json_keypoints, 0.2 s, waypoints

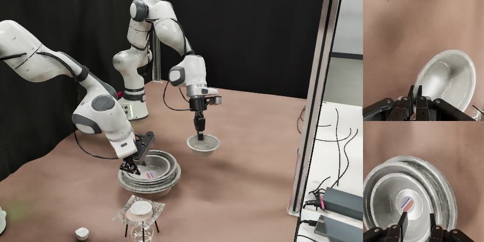R 416 -161 148, 7 42 -90, -9 -90 -43, 36. L 550 128 161, 24 -38 -89, 47 -76 45, 7. Camera 984 -1109 860, -35 83 -43, 92 39 0
{"right": {"points": [407.2, -212.2, 256.3, 418.1, -136.1, 160.0, 412.9, -186.7, 135.9]}, "left": {"points": [521.0, 173.8, 267.9, 556.1, 118.3, 166.6, 543.4, 138.7, 154.6]}}

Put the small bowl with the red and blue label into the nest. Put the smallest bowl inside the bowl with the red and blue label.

{"right": {"points": [392.3, -240.7, 277.0, 403.8, -147.1, 188.3, 392.8, -234.9, 147.7]}, "left": {"points": [521.0, 173.8, 267.9, 554.5, 120.9, 165.1, 545.0, 136.1, 156.1]}}
